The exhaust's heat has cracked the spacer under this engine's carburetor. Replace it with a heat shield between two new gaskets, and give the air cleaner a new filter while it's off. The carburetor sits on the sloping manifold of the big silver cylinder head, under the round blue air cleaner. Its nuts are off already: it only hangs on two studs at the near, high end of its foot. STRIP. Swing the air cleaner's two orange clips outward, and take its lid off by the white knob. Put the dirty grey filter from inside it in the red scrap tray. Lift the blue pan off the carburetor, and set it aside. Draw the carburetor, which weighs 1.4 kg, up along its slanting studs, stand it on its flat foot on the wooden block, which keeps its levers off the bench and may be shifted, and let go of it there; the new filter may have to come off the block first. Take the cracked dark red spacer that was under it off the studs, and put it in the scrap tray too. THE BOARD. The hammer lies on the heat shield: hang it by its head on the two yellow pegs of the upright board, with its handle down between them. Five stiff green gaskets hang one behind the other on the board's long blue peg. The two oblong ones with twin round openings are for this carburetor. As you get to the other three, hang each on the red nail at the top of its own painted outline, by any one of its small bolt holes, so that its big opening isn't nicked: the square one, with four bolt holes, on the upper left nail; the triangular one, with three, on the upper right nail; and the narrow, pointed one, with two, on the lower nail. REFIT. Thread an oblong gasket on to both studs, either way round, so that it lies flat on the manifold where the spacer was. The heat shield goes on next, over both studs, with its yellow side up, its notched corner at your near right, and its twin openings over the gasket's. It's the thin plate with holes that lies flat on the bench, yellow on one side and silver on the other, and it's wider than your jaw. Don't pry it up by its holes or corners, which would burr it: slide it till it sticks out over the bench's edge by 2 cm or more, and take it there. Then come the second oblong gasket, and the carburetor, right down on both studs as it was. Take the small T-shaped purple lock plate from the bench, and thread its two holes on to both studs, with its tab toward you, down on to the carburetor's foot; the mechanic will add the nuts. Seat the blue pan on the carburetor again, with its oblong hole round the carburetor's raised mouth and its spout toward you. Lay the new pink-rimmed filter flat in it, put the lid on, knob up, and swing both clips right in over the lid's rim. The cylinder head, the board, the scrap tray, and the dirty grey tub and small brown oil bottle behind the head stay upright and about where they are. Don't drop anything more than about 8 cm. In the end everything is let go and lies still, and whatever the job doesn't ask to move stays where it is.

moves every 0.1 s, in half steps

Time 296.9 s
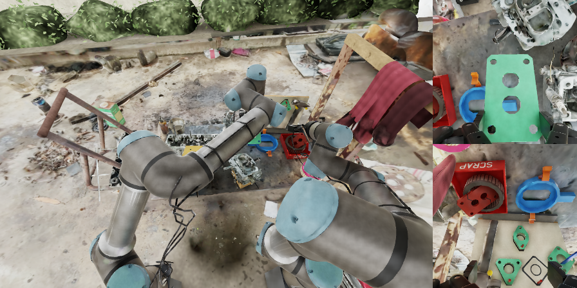C550 R600664411501564577400500501088 L545670418511599508401510509070

L481476468482494498490
L488486483490496499490
L493492493
L496496498
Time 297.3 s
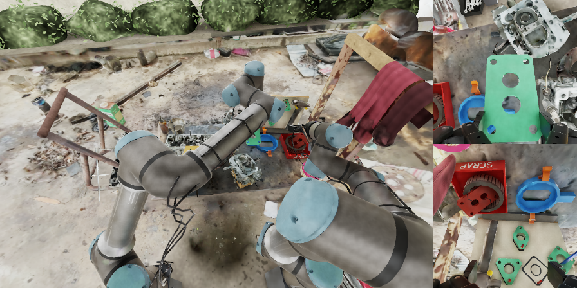C550 R600664411501564577400500501088 L543668415511599502401511506070

hold
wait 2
L486502501498500502490
L450512499489502509490
L398524492478504518490
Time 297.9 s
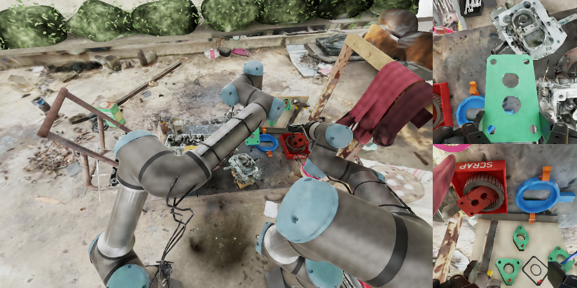C550 R600664411501564577400500501088 L541667415510600500401510506070

L343536483465508527490
L294542468451510533490
L262538451440510536490
L249526438434510536490
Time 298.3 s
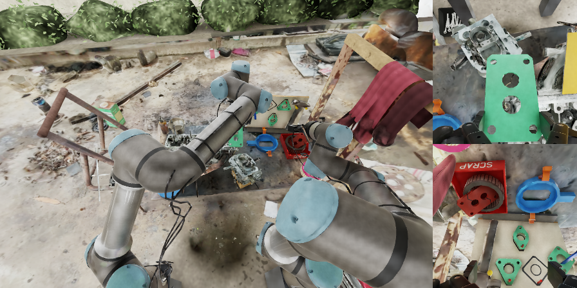C550 R600664411501564577400500501088 L519671412497598483400498509070

L258512428433508532490
L288500429439506524490
L339496440452504517490
L394496458467502511490
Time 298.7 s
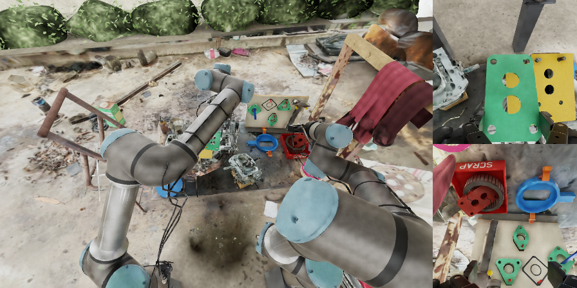C550 R600664411501564577400500501088 L493672404486590459401490513070

L438498474479502506490
L469500487490502503490
L486502495494502501490
L494504497
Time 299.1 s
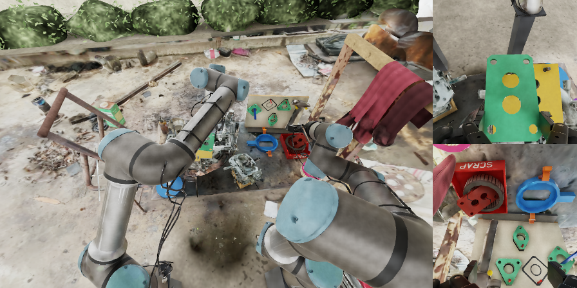C550 R600664411501564577400500501088 L487671401484587454402489514070

L498504500
L500506500
L500504500
hold
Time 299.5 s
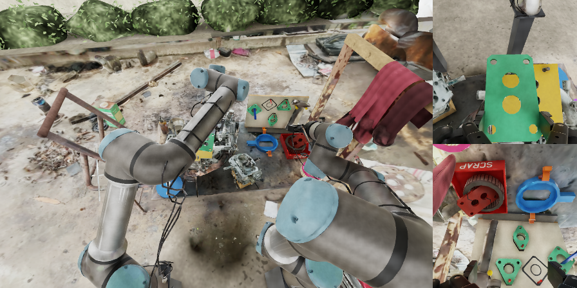C550 R600664411501564577400500501088 L487671401483587453402489514070

hold
L478516498488496499490
L430548495461484492490
L384572491435472482490
L374574490430468479490
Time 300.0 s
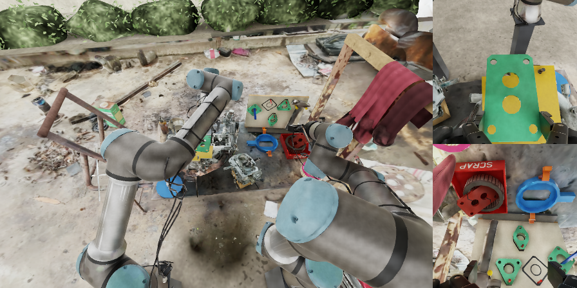C550 R600664411501564577400500501088 L480676401488580441401493511070

L400558490444474480490
L434536494463482486490
L464518497479488492490
L484508498490494495490
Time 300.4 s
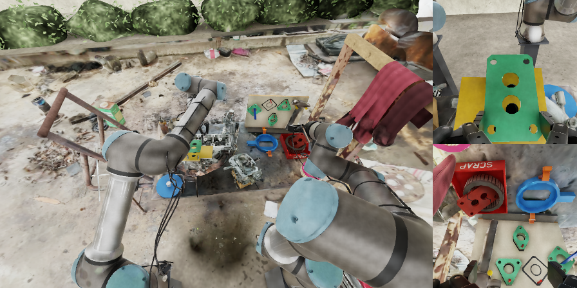C550 R600664411501564577400500501088 L470682400499568427400501502070

L492502499496496498490
hold
hold
hold
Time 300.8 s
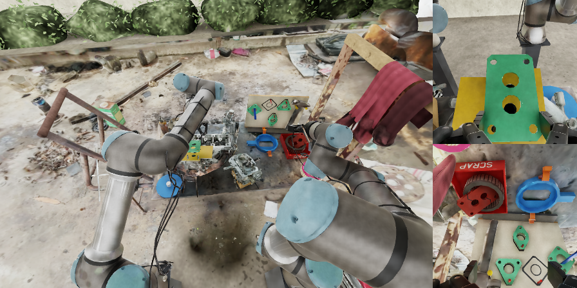C550 R600664411501564577400500501088 L470682400501567426400502501070

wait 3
L502502498
L502504498500502500490
L500508496
L503510494
L500510496
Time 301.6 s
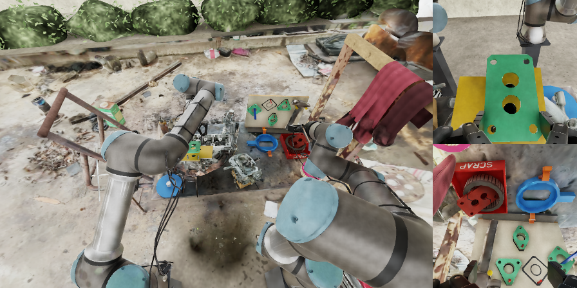C550 R600664411501564577400500501088 L470683399500567426400502501070

L500510496498504500490
L500508496
L500508496
L502510496
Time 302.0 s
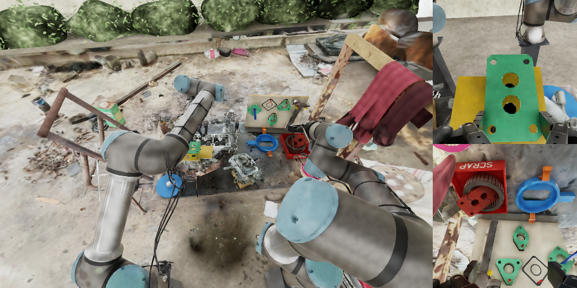C550 R600664411501564577400500501088 L469684399500567425400502502070

L502510496
L502510496
L502510496
L500510496
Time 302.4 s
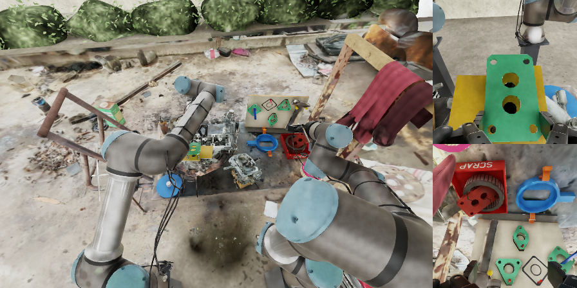C550 R600664411501564577400500501088 L470685398499566425400502502070

L500508496
L500508496
L500508496
L502508496
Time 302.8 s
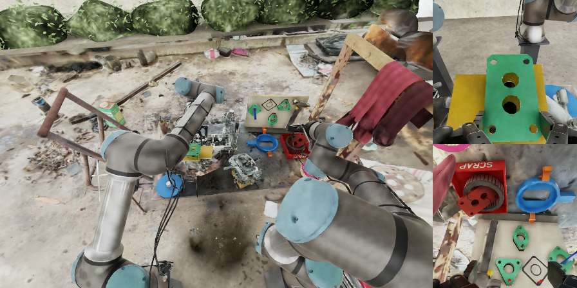C550 R600664411501564577400500501088 L469686398499566425400502503070

L502506496
L502504498
hold
hold
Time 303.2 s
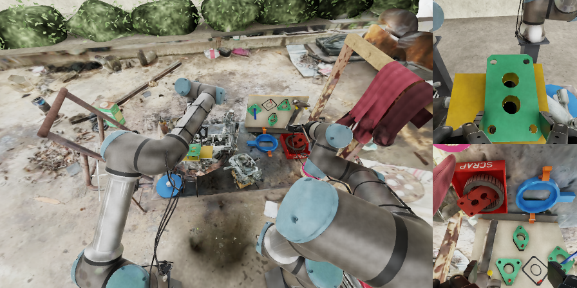C550 R600664411501564577400500501088 L470687398499566425400502503070

hold
hold
hold
L502502500
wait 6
L498502500
L498504500
L498504500
L498504500
hold
hold
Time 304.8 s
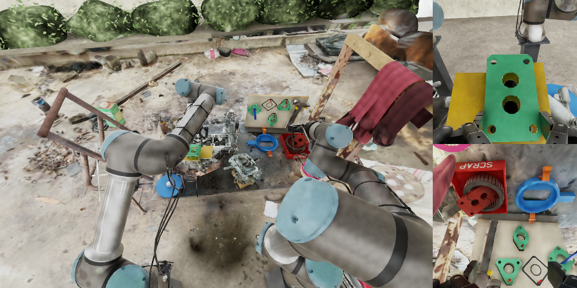C550 R600664411501564577400500501088 L470688398499566425400502503070

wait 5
L500502500
L500504498
L500504498
L500506496
L500504496
L500504496
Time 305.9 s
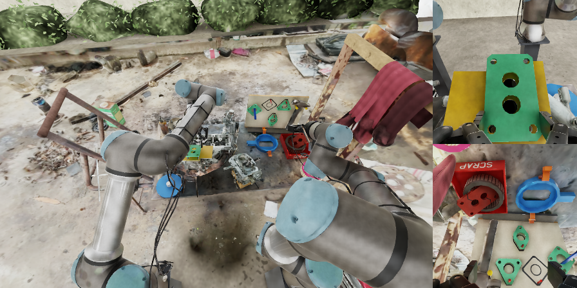C550 R600664411501564577400500501088 L470689397499566425400502503070

L500504498
hold
hold
hold
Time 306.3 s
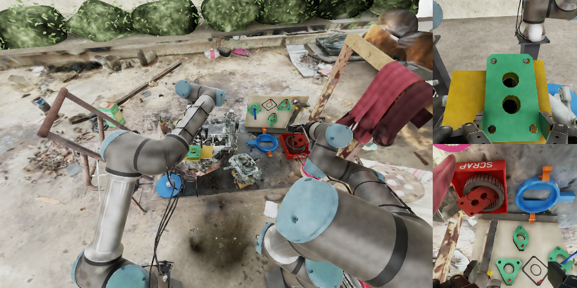C550 R600664411501564577400500501088 L469689397499566425400502503070

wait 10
L502500498
L502504496
L502506496
L503508494
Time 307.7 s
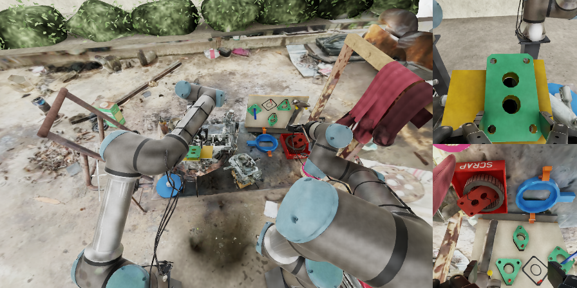C550 R600664411501564577400500501088 L469690397499566425400502503070

L503508494
L502506496
L502504496
hold
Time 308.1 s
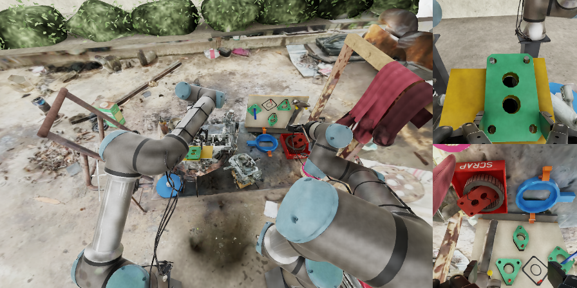C550 R600664411501564577400500501088 L469691396499566425400502503070

L502498498500502500514
L502498498500502500513
L502496498500502500513
L502496498500502500513
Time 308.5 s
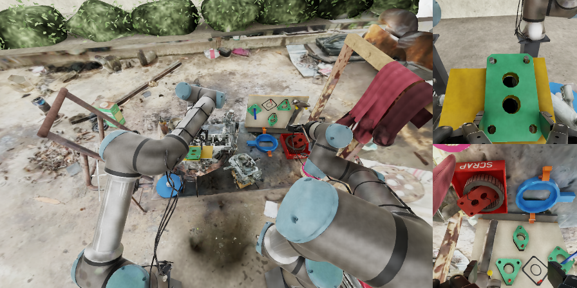C550 R600664411501564577400500501088 L470691396499566425400502503077

L502496500500500500512
hold
hold
hold
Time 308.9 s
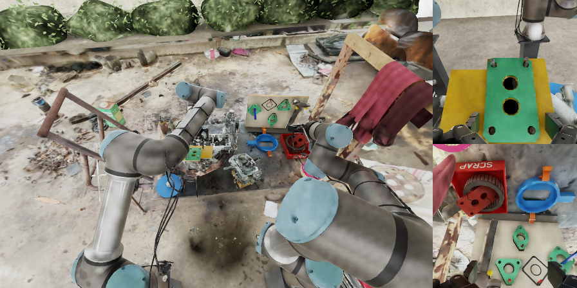C550 R600664411501564577400500501088 L470691396499566425400502503083

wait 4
L499496506
L499490514
L498482522
L497480528
L498484524
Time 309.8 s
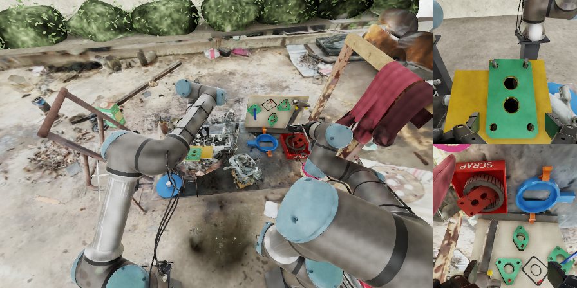C550 R600664411501564577400500501088 L470688398499566425400502503082

L498482524
L498484524
L498488518
L499492512
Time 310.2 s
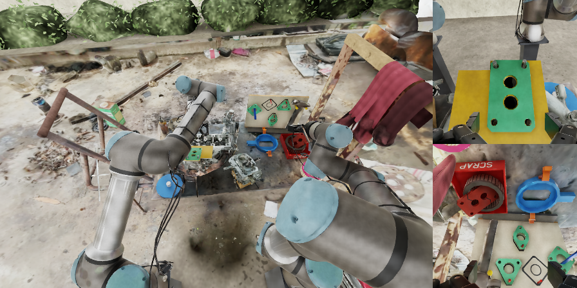C550 R600664411501564577400500501088 L470686401499566425400502503082

L499498508
L498500504
hold
hold
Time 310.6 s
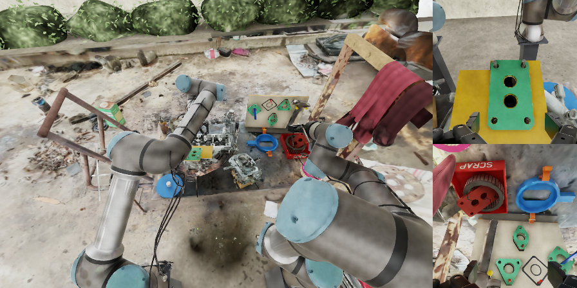C550 R600664411501564577400500501088 L470685402499566425400502503082

hold
hold
hold
hold
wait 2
